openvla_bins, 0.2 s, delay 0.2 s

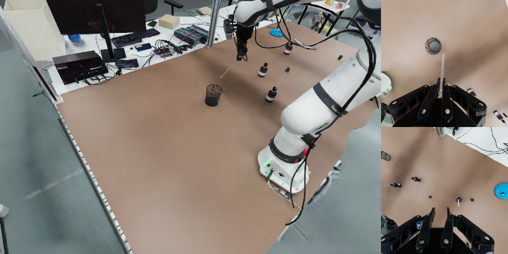R 792 -839 1256, -19 74 65, 25 -60 76, 36. L 248 -353 955, 4 57 82, -2 -82 57, 9. Camera 755, 8 -64 -76

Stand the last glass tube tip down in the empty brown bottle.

119 123 109 123 114 123 105 132 123 126 138 144 137 0
